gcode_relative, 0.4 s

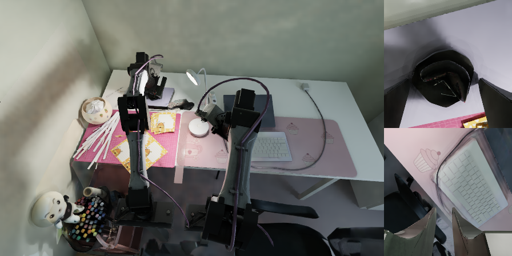R 238 -165 208, 43 17 -89, 81 -50 30, 19. L 577 204 45, 48 -13 -87, -25 -97 1, 84. Camera -163 -49 856, 55 4 -83, 8 -100 1

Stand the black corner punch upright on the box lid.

T1 G91 G1 X0.0 Y0.0 Z0.0 A0.0 B0.0 C0.0 S20.0
T2 G91 G1 X0.5 Y0.1 Z0.4 A0.0 B-0.1 C0.0 S85.2
